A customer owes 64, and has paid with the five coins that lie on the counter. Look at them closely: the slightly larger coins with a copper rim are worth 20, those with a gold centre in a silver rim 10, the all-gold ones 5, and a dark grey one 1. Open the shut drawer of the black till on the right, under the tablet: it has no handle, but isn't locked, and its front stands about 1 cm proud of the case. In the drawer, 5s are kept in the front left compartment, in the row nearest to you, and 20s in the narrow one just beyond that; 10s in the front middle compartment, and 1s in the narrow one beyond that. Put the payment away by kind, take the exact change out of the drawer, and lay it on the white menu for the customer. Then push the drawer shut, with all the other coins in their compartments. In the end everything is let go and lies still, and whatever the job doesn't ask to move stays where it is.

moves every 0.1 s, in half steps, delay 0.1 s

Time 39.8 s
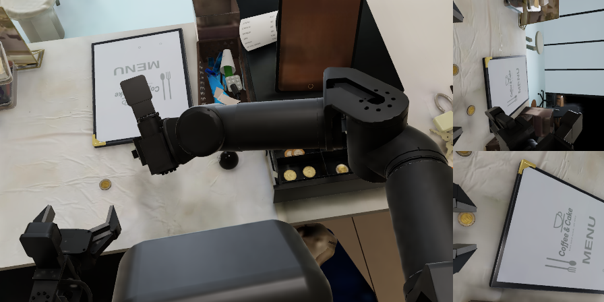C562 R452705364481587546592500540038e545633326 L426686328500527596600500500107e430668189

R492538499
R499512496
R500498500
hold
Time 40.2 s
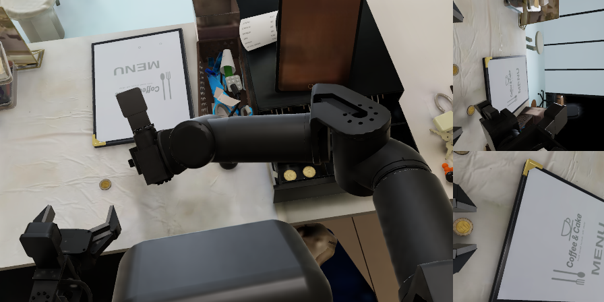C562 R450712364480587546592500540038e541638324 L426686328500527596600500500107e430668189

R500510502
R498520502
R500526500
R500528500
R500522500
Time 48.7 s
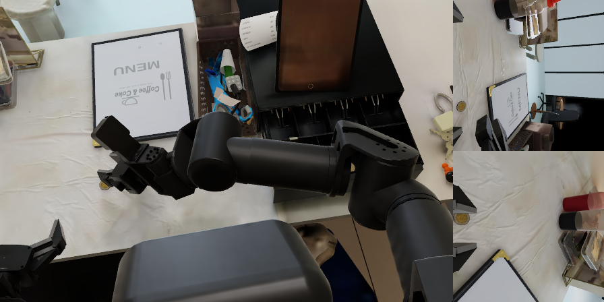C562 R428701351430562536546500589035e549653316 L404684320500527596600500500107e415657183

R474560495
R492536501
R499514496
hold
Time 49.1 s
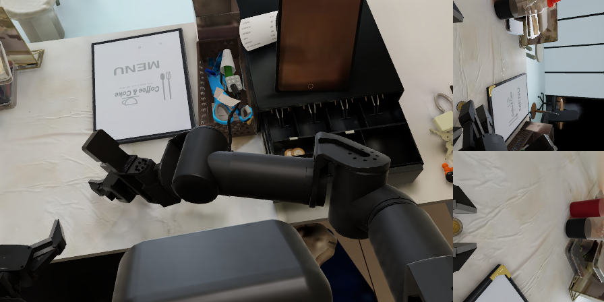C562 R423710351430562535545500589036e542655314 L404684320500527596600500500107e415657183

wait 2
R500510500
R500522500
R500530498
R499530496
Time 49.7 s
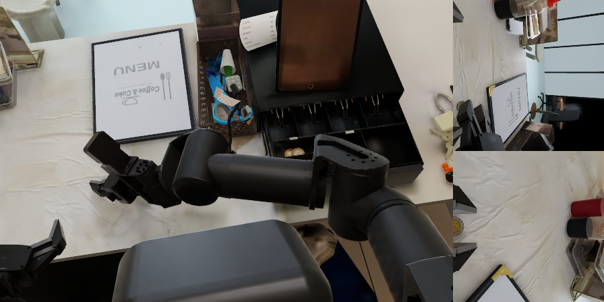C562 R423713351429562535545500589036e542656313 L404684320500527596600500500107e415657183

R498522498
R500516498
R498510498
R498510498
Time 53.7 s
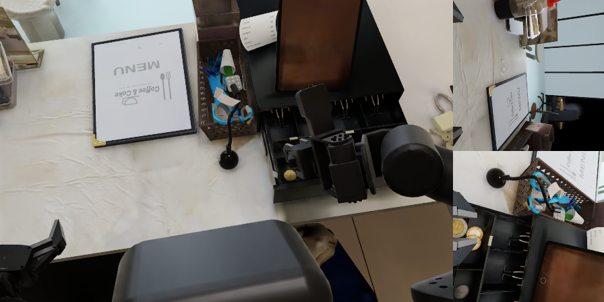C562 R529690356479578559594500533025e614636285 L404684320500527596600500500107e415657183

R625504506492526497490
R613506506494524497490
R567524502496514497490
R528540501
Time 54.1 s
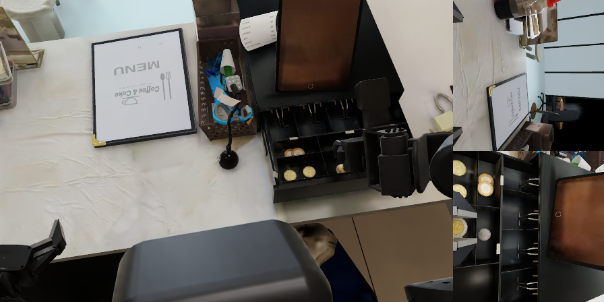C562 R552691357490581558599500516025e622621276 L404684320500527596600500500107e415657183

R503550496
R500548498
R498548500
R498548500
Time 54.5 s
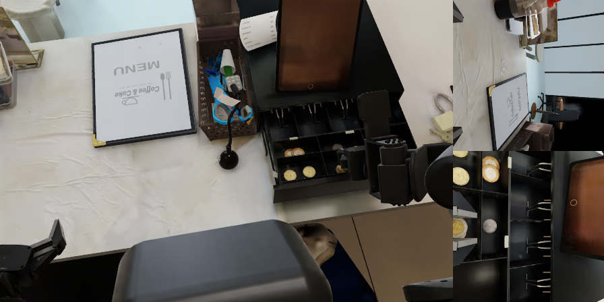C562 R554700357491581558599499516025e621624276 L404684320500527596600500500107e415657183

R498530498
R500510498
hold
hold
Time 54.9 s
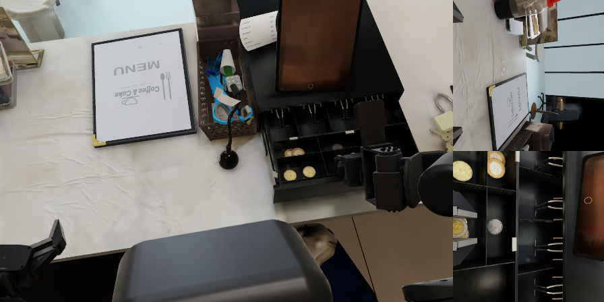C562 R554705357491581558599500515025e620628276 L404684320500527596600500500107e415657183

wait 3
R500498502502500500514
R500498502502500500512
R500498500500500500510
R498496500
R498472500
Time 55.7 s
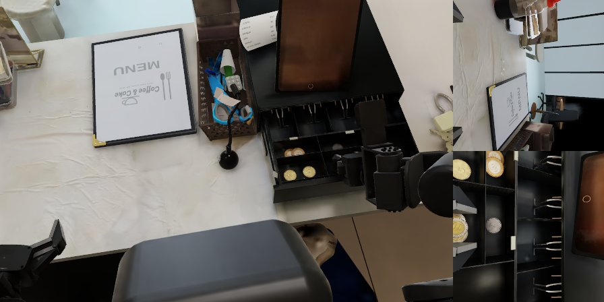C562 R554705357491581558599500515035e621627276 L404684320500527596600500500107e415657183

R498450500
R499432506
R497430504
R484444501486500498493
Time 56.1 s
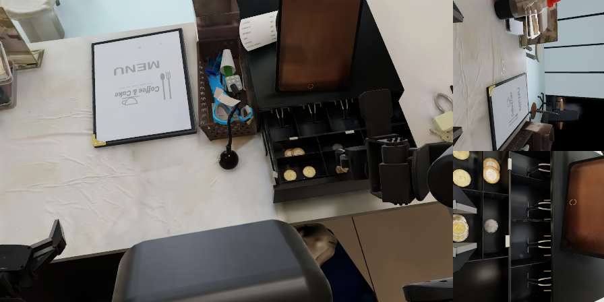C562 R554696356491581557599500515035e621624276 L404684320500527596600500500107e415657183

R468462498472500495493
R446472505462498497485
R437482503454498496488
R434490505454498496483
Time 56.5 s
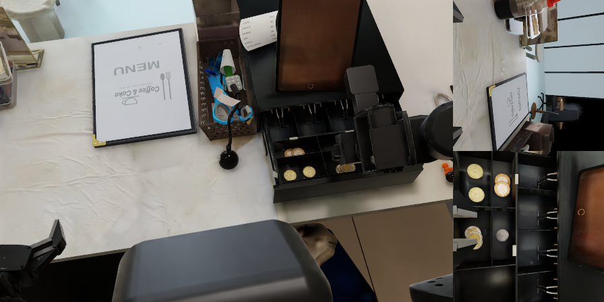C562 R548691353496594534599499514023e615632285 L404684320500527596600500500107e415657183

R437496503454498494489
R453510502464500496492
R472516507477500494500
R486534501487500496500
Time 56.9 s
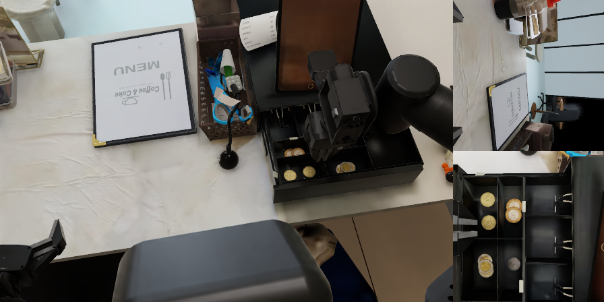C562 R537692352499600504599501515006e602636302 L404684320500527596600500500107e415657183

R493544503
R498528500e497488508
R497510495e501482508
R502496502
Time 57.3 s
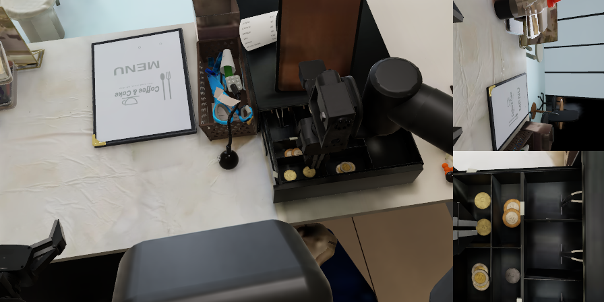C562 R536699352500600500599500515005e600635306 L404684320500527596600500500107e415657183

hold
hold
hold
R498506500
R496516499
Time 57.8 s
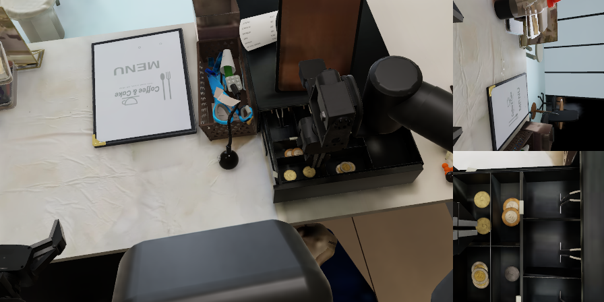C562 R536699353500600501599500515005e600634306 L404684320500527596600500500107e415657183

R496526497
R497534495e496490509
R499538496e496486509
R506532501
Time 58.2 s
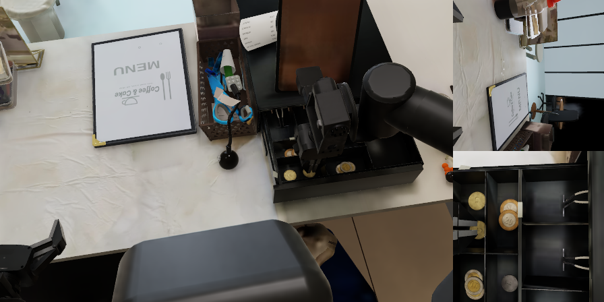C562 R535704352499600500599501515005e599634306 L404684320500527596600500500107e415657183

R504524501
R500520500
R498518498
R499514496e497492508
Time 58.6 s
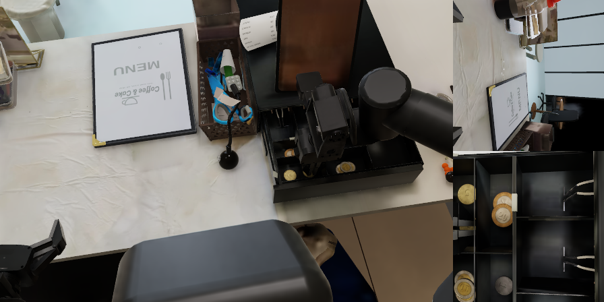C562 R536709353500600501599500515005e599634307 L404684320500527596600500500107e415657183

R499512494e499488506
R503508496
R501508494
R499508494
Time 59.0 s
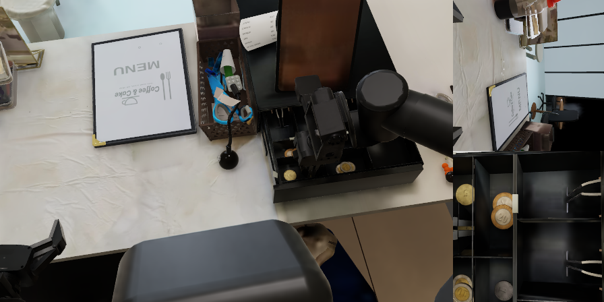C562 R535710352500600501599500515005e599632308 L404684320500527596600500500107e415657183

R490508490
R480508486
R474508485
R473508483e487496514
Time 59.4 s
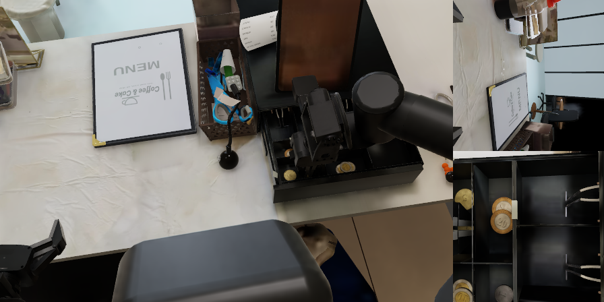C562 R533710352500600502599500514005e598633308 L404684320500527596600500500107e415657183

R472508485e485492516
R472508485
R484508489
R494508489
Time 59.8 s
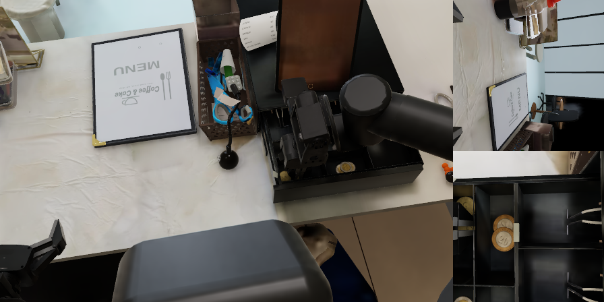C562 R528710351500600502599500514005e596632310 L404684320500527596600500500107e415657183

R505508493
R513508494
R521508494
R527508497
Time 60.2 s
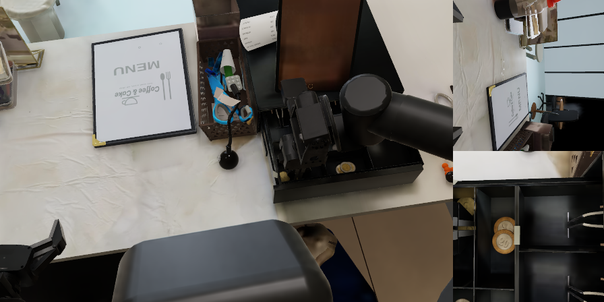C562 R528710351499600501599501515004e596632310 L404684320500527596600500500107e415657183

R529508499
R528508501
R520502502e504486503
R513498504e499484506
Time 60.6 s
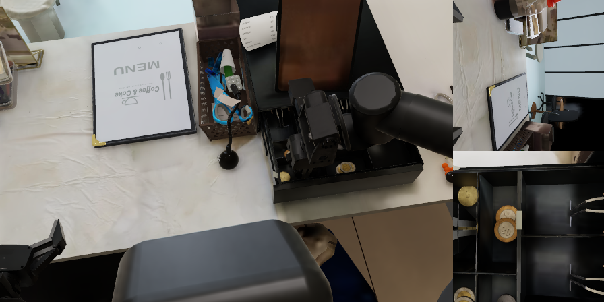C562 R532710351499600501599501515004e598631309 L404684320500527596600500500107e415657183

R508490503
R503482505
R497484504500498500514
R496490501500498500514
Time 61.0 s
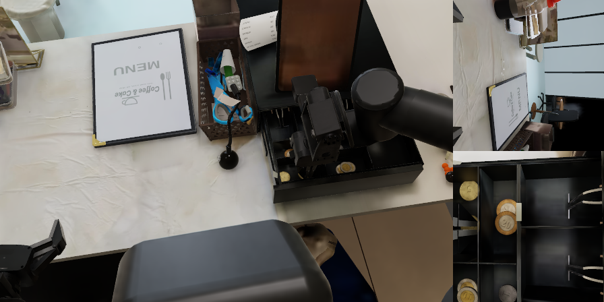C562 R533708351500600500599500515006e598628309 L404684320500527596600500500107e415657183

R494494501500500500524
R492494501500500500517
R494496501500500500510
R496496501
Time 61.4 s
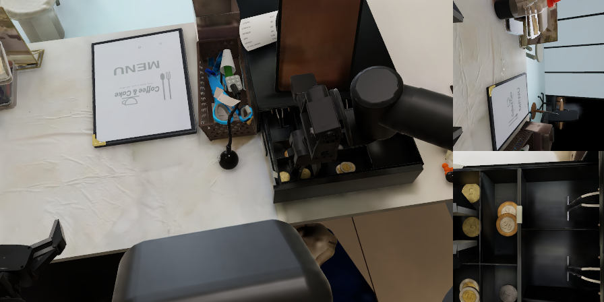C562 R533708351500600500599500515031e598628310 L404684320500527596600500500107e415657183

R496498501
R496498501
Re499490504
hold
hold
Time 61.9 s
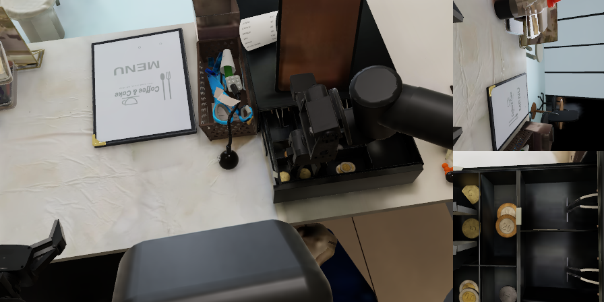C562 R533707351500600500599500514032e598627310 L404684320500527596600500500107e415657183

hold
hold
R500508498
R502516498
R504518499
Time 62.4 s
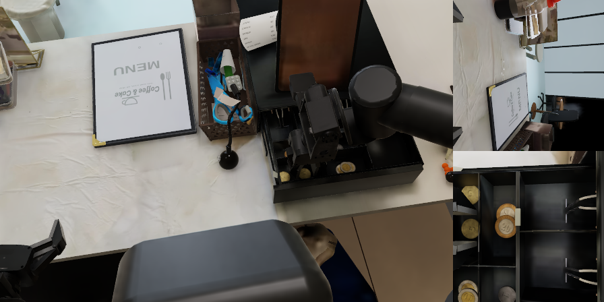C562 R532708352500600500599500515032e598627310 L404684320500527596600500500107e415657183

R502516498
R502512498
R503512496
R502508498500500500496
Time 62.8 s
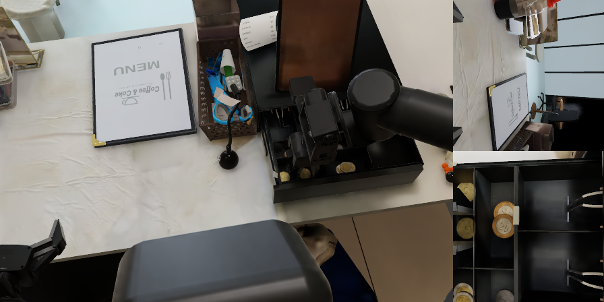C562 R533710351500600500599500515032e598628310 L404684320500527596600500500107e415657183

R502506498
R502504498498500500490
R502502498498500500492
R500502498500500500474
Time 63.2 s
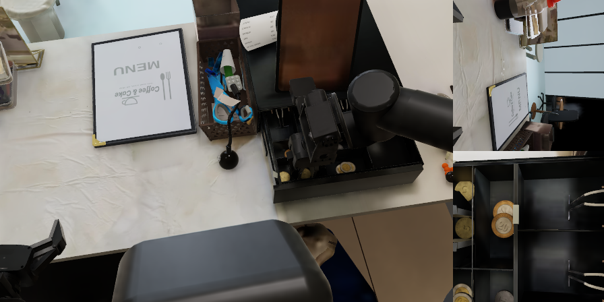C562 R533711351500600500599500515026e597628310 L404684320500527596600500500107e415657183

R500504498500500500475
R500504498500500500476
R502504498500500498476
R502504498e497492504
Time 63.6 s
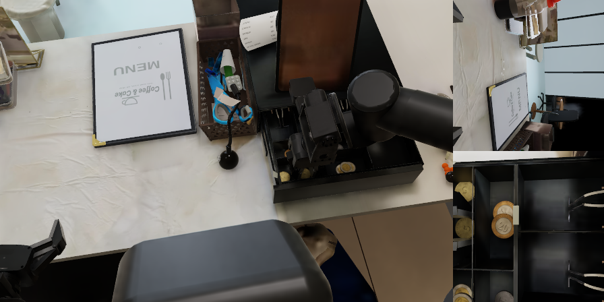C562 R533711351500600500599500515025e597628310 L404684320500527596600500500107e415657183

R502504498
R502504498
R502504498
R502504498
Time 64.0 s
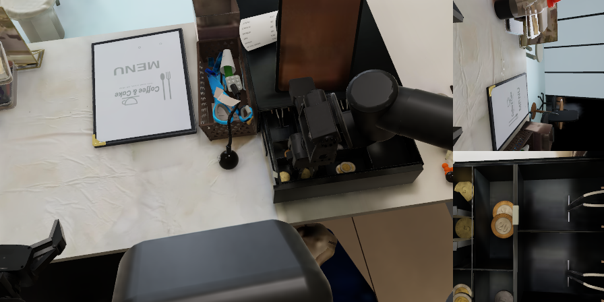C562 R533711352500600501599500515025e597627311 L404684320500527596600500500107e415657183

R502504498
R502492498
R502482498
R502456500
R502434502
R499424506
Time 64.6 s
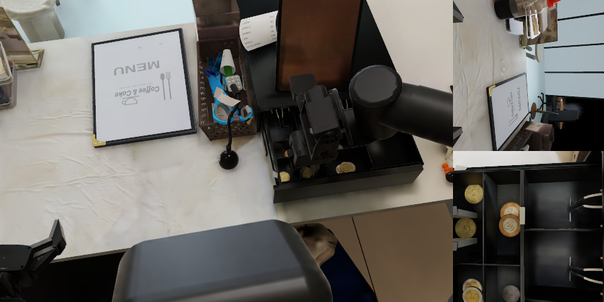C562 R533705350501600499599499515025e598625310 L404684320500527596600500500107e415657183

R499426506
R459444511513492504490
R420460516525484507490
R384474512531478508490
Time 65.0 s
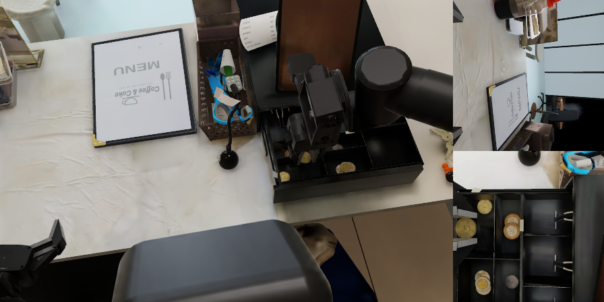C562 R528693352499600506598499518025e598621311 L404684320500527596600500500107e415657183

R371482516535476510490
R368492521532476512490e436510539
R373500526530478512490e430514538
R379508539529480509490
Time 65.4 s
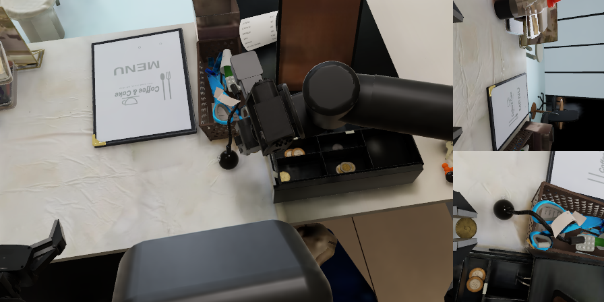C562 R502689357489595530594500534025e587623319 L404684320500527596600500500107e415657183

R382514546525482510490
R387524555521484510490
R389528562519486509490
R391530562519488509490e408536512
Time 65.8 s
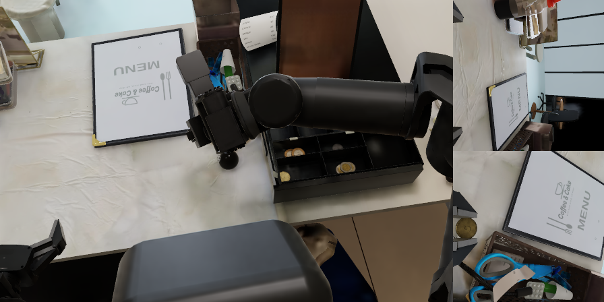C562 R477692369476586545589500546025e570627325 L404684320500527596600500500107e415657183

R391530562521486510490e408540504
R396534557516488511490
R405534554514490511490
R442546540509494506490
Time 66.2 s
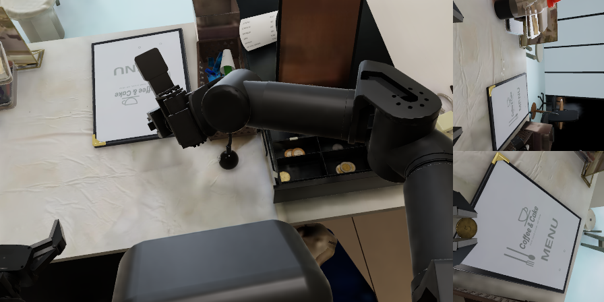C562 R454697382464576554583500555025e552632326 L404684320500527596600500500107e415657183

R475560524
R493564515
R496562509e475536483
R501550504e484534485
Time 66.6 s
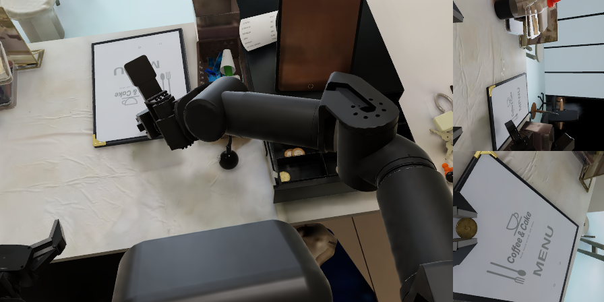C562 R448707387462574555582500557025e542636324 L404684320500527596600500500107e415657183

R502540498
R500520498
R500508498
R502504498
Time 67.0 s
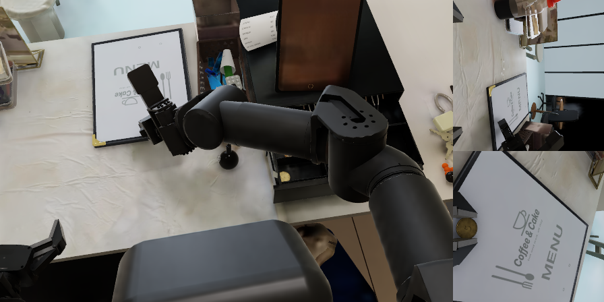C562 R448713387462575555582500557025e540640322 L404684320500527596600500500107e415657183

R502504498
R500504500
R502504500
R502504498
R502504498
R502504498
R502504500
R502504500
R502504500
R502504498
R502504498
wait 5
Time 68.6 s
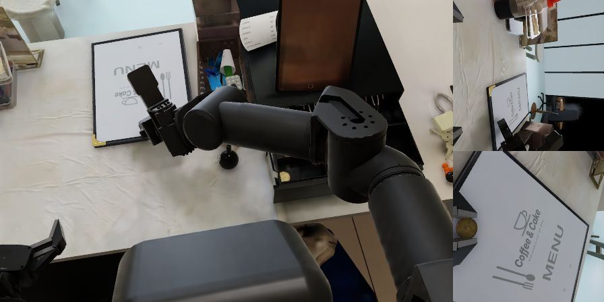C562 R448713387462575555582500557025e540640322 L404684320500527596600500500107e415657183

hold
R500500500500500500514
R500500500500500500512
R500498500500500500510
hold
R505476493
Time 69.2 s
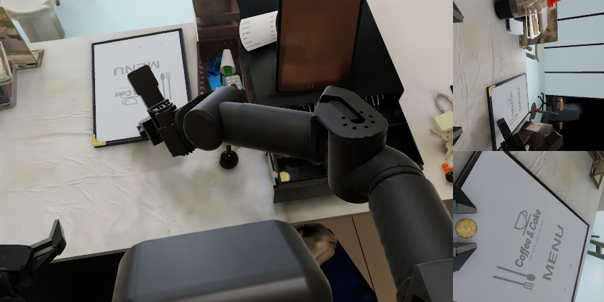C562 R448713387462575555582500557035e540640322 L404684320500527596600500500107e415657183

R511456486
R524446480498502500500
R537448474496504499500
R568452459491510494500
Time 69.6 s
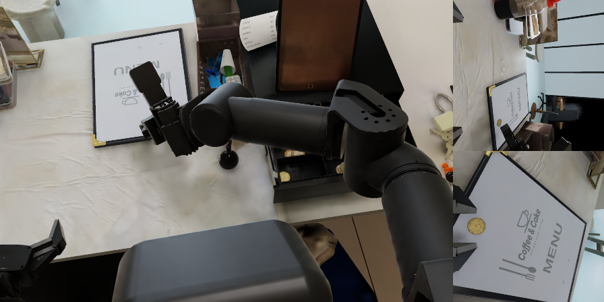C562 R452707383464576554583500555036e548639324 L404684320500527596600500500107e415657183

R591456445485514491500
R600456443483514491500e588508487
R600458441481516491500e583514480
R598462440479516494500
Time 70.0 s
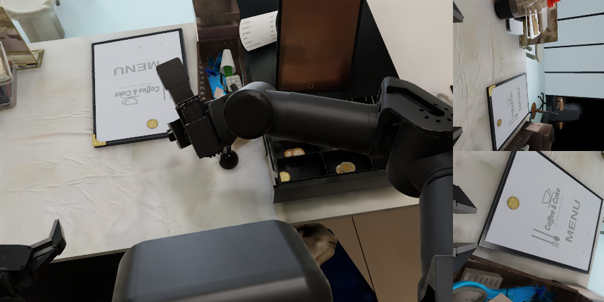C562 R472698372476584549589498546036e564638323 L404684320500527596600500500107e415657183

R600464443481514495500
R605468456481516493500
R606474464481516493500
R611478481481514495500
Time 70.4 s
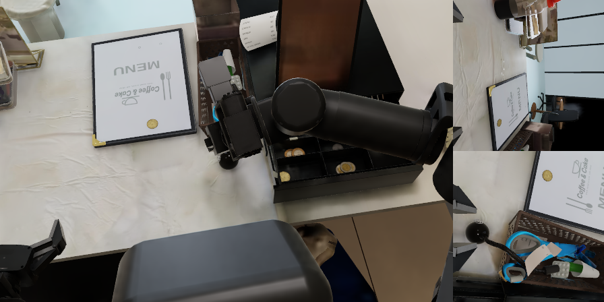C562 R493692361486592537594500535036e581636318 L404684320500527596600500500107e415657183

R615484492479512494500
R622490512479514492500
R624494524481514493500
R625496530481512495500e544454479
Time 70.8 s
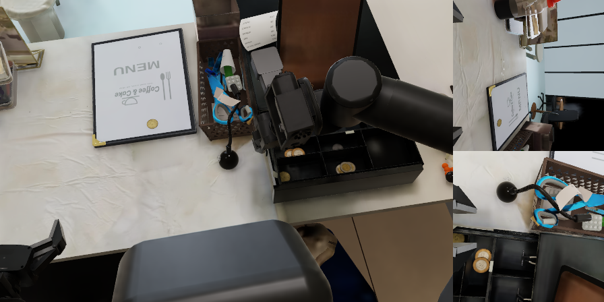C562 R517690359494597522596500527036e594630312 L404684320500527596600500500107e415657183

R625496530479512494500e533456486
R629496531479514494495
R625500528479514494495
R590514522485510495500
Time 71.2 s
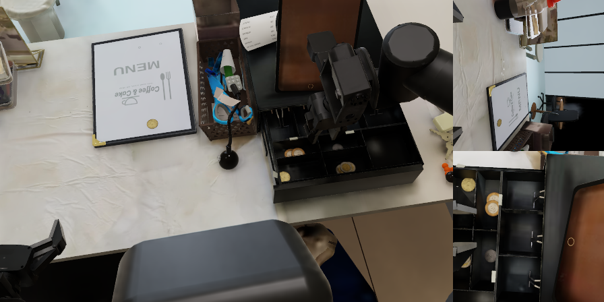C562 R543690363499600506598500519033e600624309 L404684320500527596600500500107e415657183

R556526516490506498500
R521538506
R506548501
R496530497e497502504
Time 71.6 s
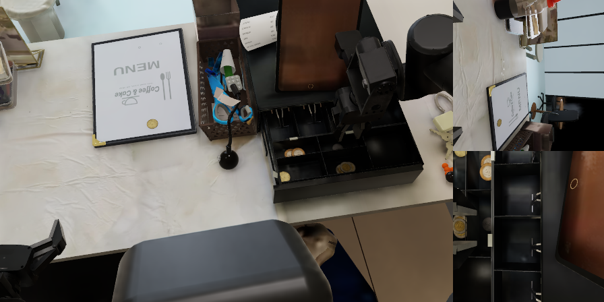C562 R553696366500600500599499515031e600624309 L404684320500527596600500500107e415657183

R498508500e500492502
R499496504
R499496504
hold
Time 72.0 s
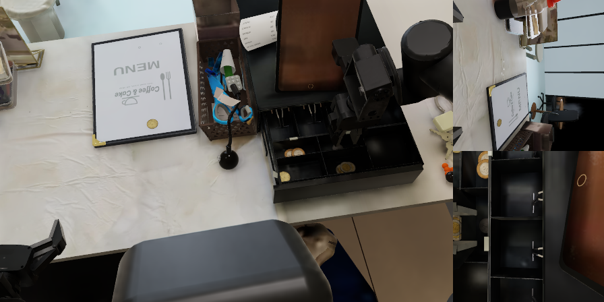C562 R553699365500600499599500515031e599624310 L404684320500527596600500500107e415657183

hold
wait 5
R496506501
R495514503
R498524502
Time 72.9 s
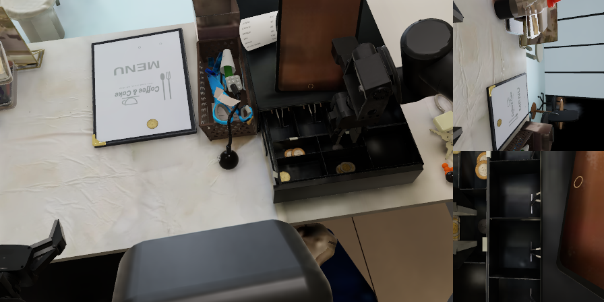C562 R553699366500600500599500515031e599624310 L404684320500527596600500500107e415657183

R498530498
R498530498
R500530498
R500530498
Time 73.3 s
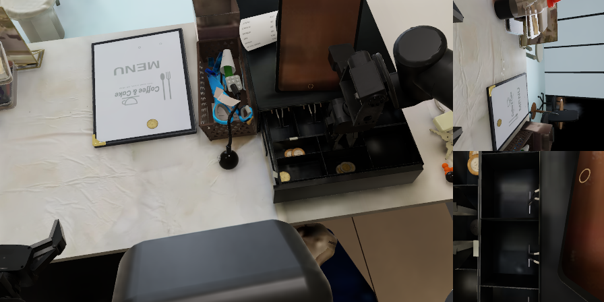C562 R552705366500600500599500516031e598626311 L404684320500527596600500500107e415657183

R500532498
R498524500
R500516500
R500510500
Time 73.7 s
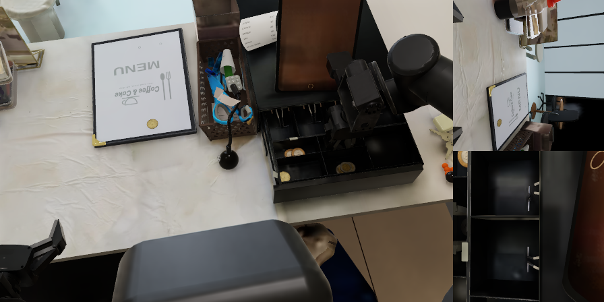C562 R552710366500600500599500516031e597628311 L404684320500527596600500500107e415657183

R500508500
R500506500500502500494
R500504500502502500494
R500504498500500500488
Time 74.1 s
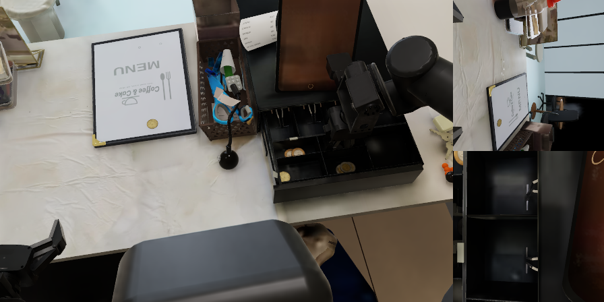C562 R552711367500600500599500515028e597628311 L404684320500527596600500500107e415657183

R501504496500500500491
R498504498500500500476
R499504496498500500478
R499504496498500500479
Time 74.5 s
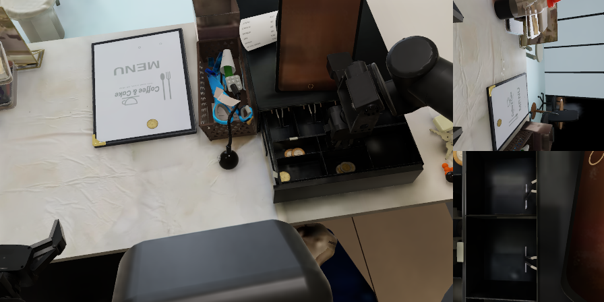C562 R552711367500600501599500515022e597628311 L404684320500527596600500500107e415657183

R499504496500500500479
R499504496
R501504496
R503504496
